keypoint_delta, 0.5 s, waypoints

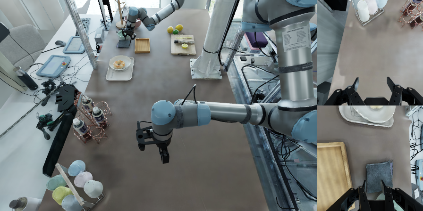R -310 951 1491, -31 95 3, -95 -31 9, 50. L 13 729 263, 0 100 -6, -21 6 98, 88. Camera 1006, 0 81 58, 100 0 0

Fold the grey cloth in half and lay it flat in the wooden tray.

R502532502496498500505501501
